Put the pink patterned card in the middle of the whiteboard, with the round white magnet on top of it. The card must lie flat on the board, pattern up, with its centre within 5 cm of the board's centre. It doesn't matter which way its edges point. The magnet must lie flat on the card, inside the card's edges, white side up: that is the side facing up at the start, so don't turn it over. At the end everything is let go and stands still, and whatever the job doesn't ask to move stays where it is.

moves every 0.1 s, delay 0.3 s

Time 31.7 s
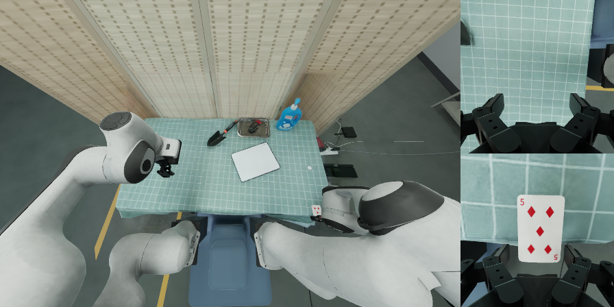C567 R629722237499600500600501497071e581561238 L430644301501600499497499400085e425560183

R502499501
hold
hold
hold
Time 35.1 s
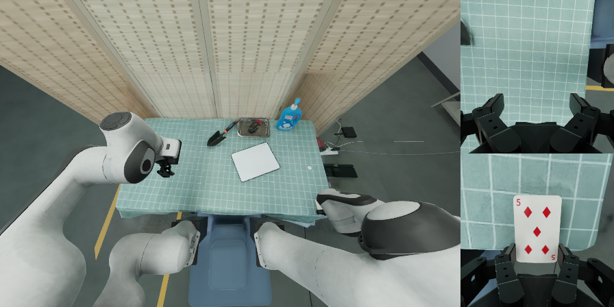C567 R632711248502600497600498499052e572556228 L430644301501600499497499400085e425560183

R483477561499504506490 L508503503500500494500
R482477564495506509490 L517507506500500488500
R479476566491511513490 L525510509500500481500
R476475568487514516490 L530514512501500477500
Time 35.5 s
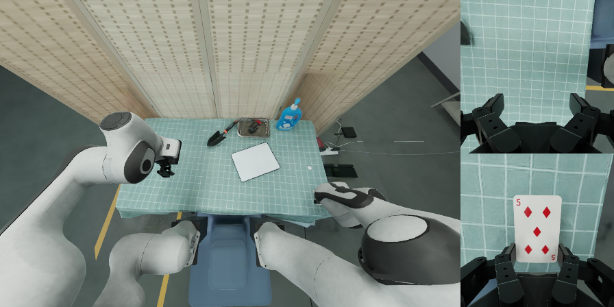C567 R629706263501600499600499497052e569554225 L430644301501600499497499400085e424560183

R471475567484516518490 L532516514501500476500
R467477565482517519490 L532517515501500476500
R459478559481517519490 L533517515501501476500
R452478555481518519490 L533516516501501476500
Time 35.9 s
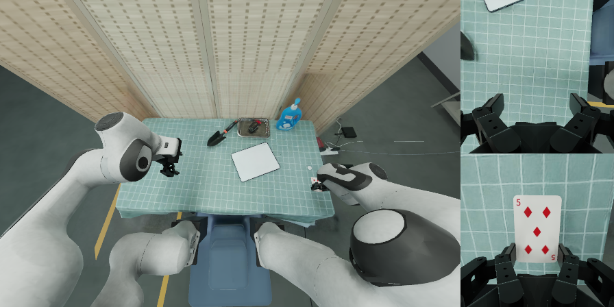C567 R623697282488599489598511485052e567555231 L437646302520598499499499400085e422559186

R444477547482518519490 L532516516501501476500
R438475541482518520490 L532516516502500476500
R433474533483517520490 L531516516502500476500
R429472527483517520490 L531516515502500476500
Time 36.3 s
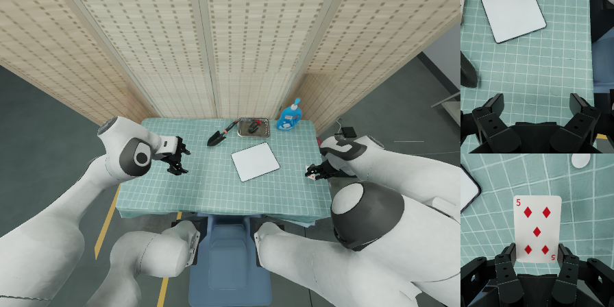C567 R611690297468591475591522464052e566559243 L447650305543590498498499400085e417557192

R426471521484517520490 L530515515502500477500
R424470518484518520490 L530515516502499477500
R423470515484518521490 L530515516502499478500
R422469514484518521490 L530516516502499478500
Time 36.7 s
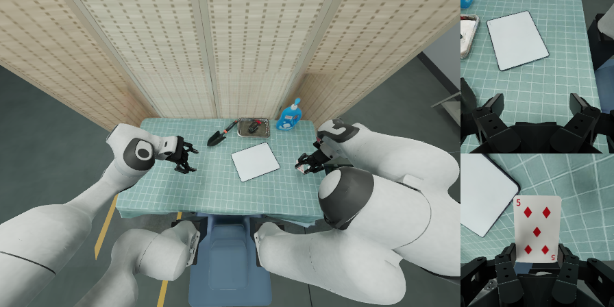C567 R593684304448579467578529444052e565562251 L456653308564577498499499400085e414555200

R422468514484518521490 L530516515501499478500
R422468514484518521490 L530515514501500477500
R421467514485518521490 L530514515501500477500
R420467512485518521490 L530512517502500477500
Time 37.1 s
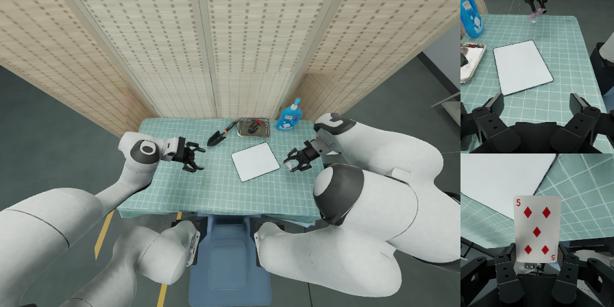C567 R572677307429561466560529426052e564563253 L466656311580560500500500400085e414553211

R420466510485518521490 L530512518502500478500
R420465509485518521490 L530512519502500478500
R420463508485519521490 L530513519502500478500
R420461507485519521490 L530513519502500479500
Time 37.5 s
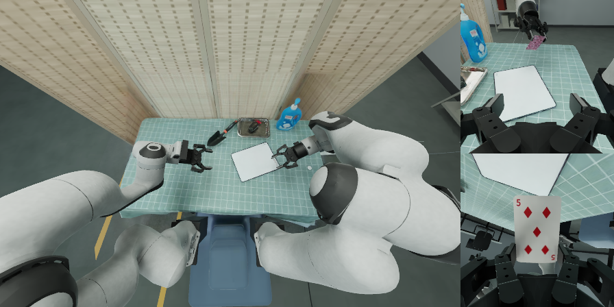C567 R552670311414542471541524412052e563563254 L475658312592538500501499400085e418553224

R424460506486519520490 L530514518502500479500
R428459504487518519490 L531513516502500479500
R437460503489516517490 L531513514503500484500
R445462503491515515490 L531512512503500489500
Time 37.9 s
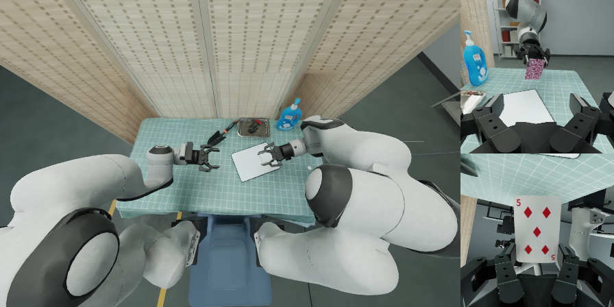C567 R531665315404521482521512403052e560563254 L485659314599515501501498400085e426555239

R455466503494513512490 L527510511502500495500
R462470503496511510490 L524505509502500497500
R471475502499509506490 L518502508
R477479503501507504490 L513501507
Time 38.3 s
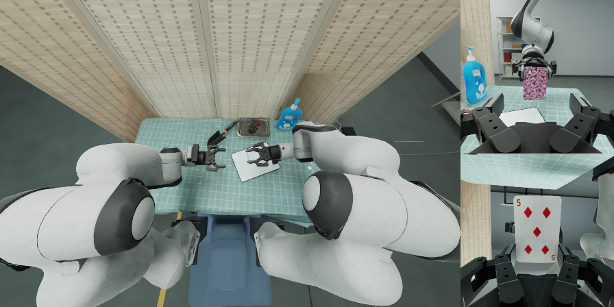C567 R515658316401506492508501400052e558561252 L493661316600501501501498400085e433559250

R484482502502505502490 L509502507
R489483503503505502490 L507503506
R492484503503505502490 L506504506
R493485503503505502490 L505504506
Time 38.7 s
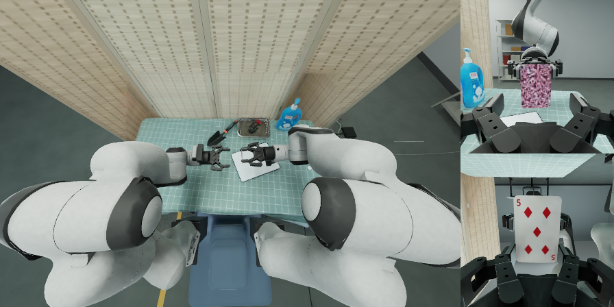C567 R509656316400502495505497400052e557560250 L497661316600500501501498400085e435560252

R493485503503504502490 L505505506
R493486503504504502490 L504505506
R493485503504504502490 L504505506
R493485503504504502490 L504505506
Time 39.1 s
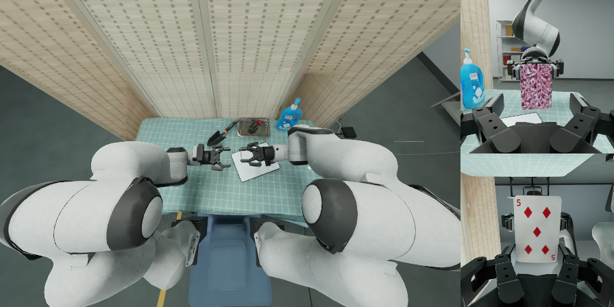C567 R509656317400502496504497400052e556560249 L498661316600500501501498400085e436560252

R493485503504504502490 L504505506
R493485503504504502490 L504505506
R493485503504504502490 L504505505
R493487501503503501490 L503504503
R495491499503502501490 L502502501
R498496499 L500500500
hold
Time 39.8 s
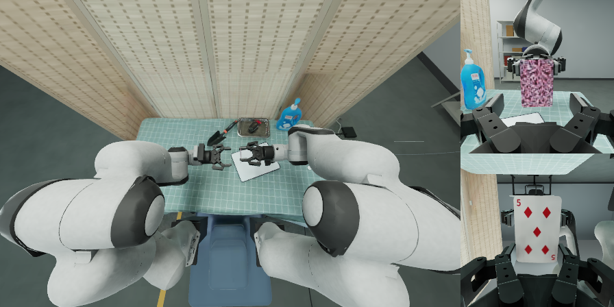C567 R507653318400500498502499400052e556559248 L499662317600500501501499400085e437560253

R501501501 L499498500
R501502501 L499498500
R501502501 L499498500
R501502501 L499498500
